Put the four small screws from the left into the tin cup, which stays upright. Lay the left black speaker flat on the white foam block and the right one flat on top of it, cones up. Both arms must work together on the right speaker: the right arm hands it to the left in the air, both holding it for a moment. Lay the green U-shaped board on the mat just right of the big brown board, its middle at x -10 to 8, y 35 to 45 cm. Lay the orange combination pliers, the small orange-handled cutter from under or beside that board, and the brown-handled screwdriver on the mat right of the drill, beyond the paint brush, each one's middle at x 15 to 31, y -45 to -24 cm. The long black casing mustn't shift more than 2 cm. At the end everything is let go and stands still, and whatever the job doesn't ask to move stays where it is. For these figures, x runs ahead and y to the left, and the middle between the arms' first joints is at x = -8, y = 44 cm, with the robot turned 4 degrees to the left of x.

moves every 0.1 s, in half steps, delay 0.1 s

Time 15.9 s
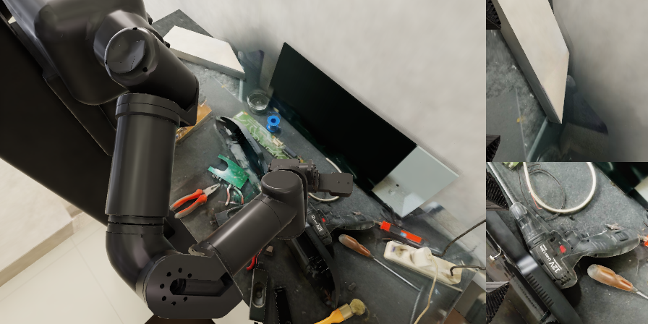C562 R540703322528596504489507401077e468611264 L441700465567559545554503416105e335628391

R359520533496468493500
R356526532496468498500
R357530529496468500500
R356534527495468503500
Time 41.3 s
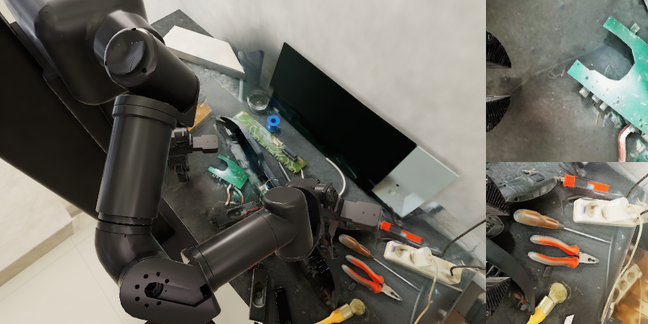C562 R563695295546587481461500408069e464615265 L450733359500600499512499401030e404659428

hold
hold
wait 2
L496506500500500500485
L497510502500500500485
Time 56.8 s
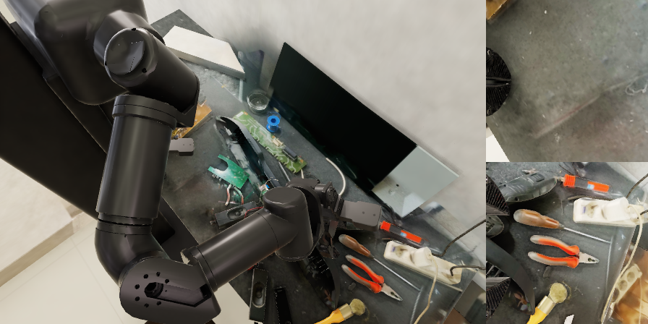C562 R563695295546587481461500408069e464615265 L427738360493600498512499401003e402657439

hold
hold
L503488505497502499500
L508476509495502499500
L530452524487504494500
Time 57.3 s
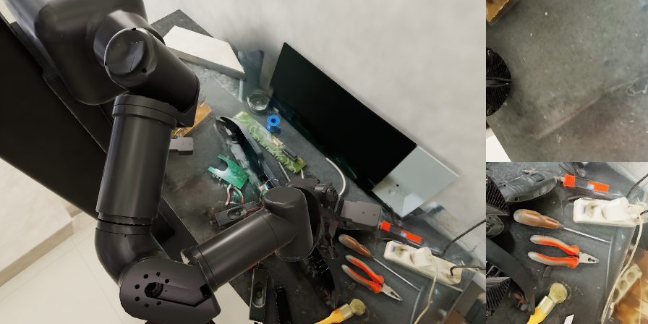C562 R563695295546587481461500408069e464615265 L427737361493600497511498401003e402656441

L549436539482506490500
L575432565483506482500
L589434575483508480500
L598436584489508478500
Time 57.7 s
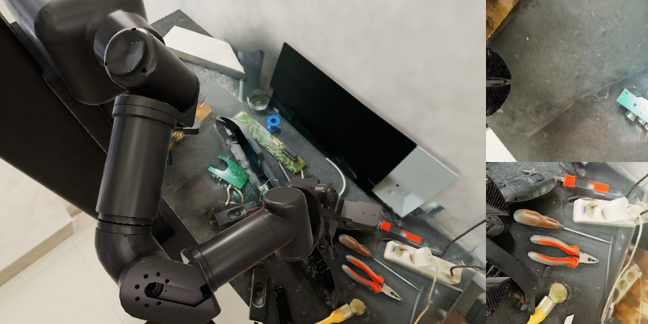C562 R563695295546587481461500408069e464615265 L437726369500599485506485401003e403651454

L601438584496506477500
L600438582500504481500
L598438584501502486500
L601440584502500485500
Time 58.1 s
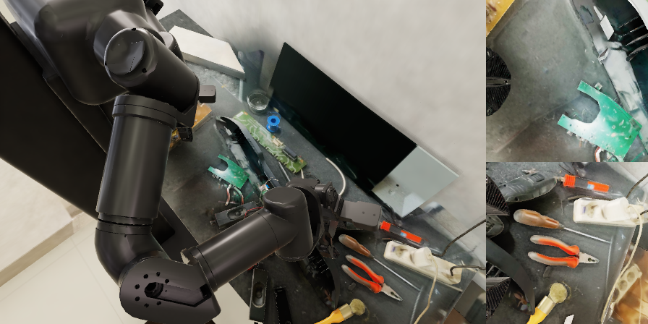C562 R563695295546587481461500408069e464615265 L455714385511598481500481402003e407640468

L600444587506498487500
L600452587507498489500
L604458589509498488500
L602472593509496488500
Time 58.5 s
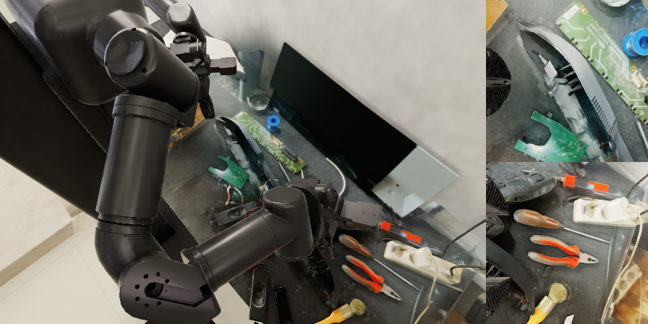C562 R563695295546587481461500408069e464615265 L475704402519597484499484401003e413630475

L602484593509496488500
L598508595512496488500
L595524590510496489500e527494491
L582550584510494494500e527508479
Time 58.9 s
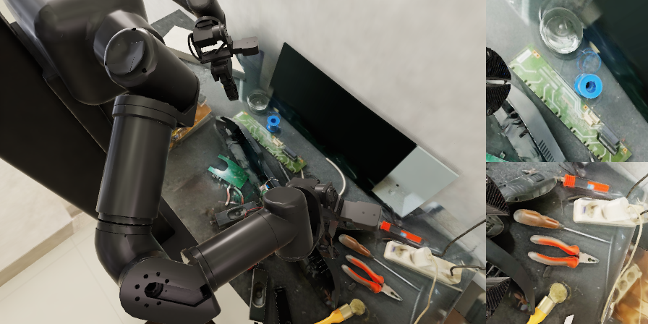C562 R563695295546587481461500408069e464615265 L495703421527596491500491400003e419624477

L575568576509494495500
L559586560508498498500
L548596558509498499500
L532588539507498500500
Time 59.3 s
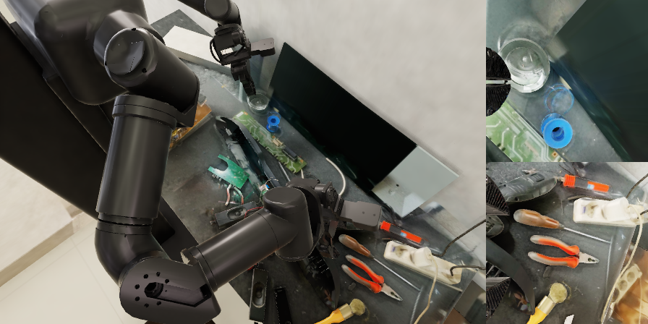C562 R563695295546587481461500408069e464615265 L510718436531595498502497400003e425625473

L520578525
L511554510
L505532504e506518478
L503514498e500514488
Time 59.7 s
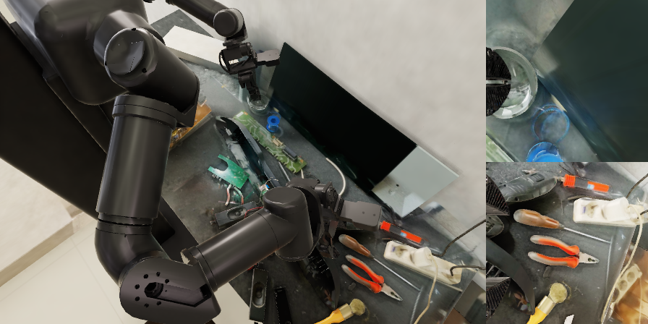C562 R563695295546587481461500408069e464615265 L514731441531595501503500400003e430628467

L500504493
L501500495
hold
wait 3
L501498497500500500514
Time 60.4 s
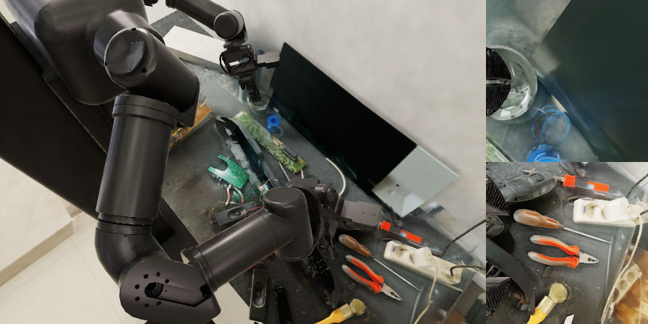C562 R563695295546587481461500408069e464615265 L514732441531595500503499400003e430629465

L502498499500500500512
L500498500500500500509
hold
hold
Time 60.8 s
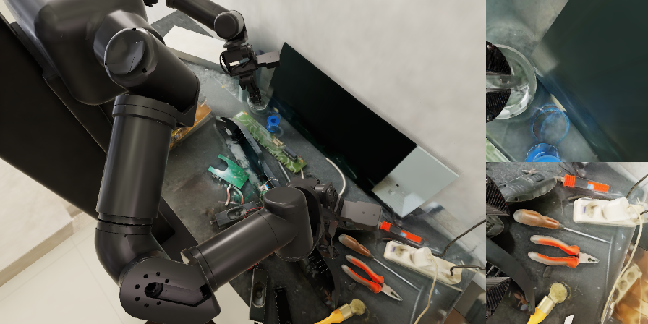C562 R563695295546587481461500408069e464615265 L514732440531595500503499400014e430629465

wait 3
L495484499
L491470496497500499500
L480438486493498500500
L468414482489496502500
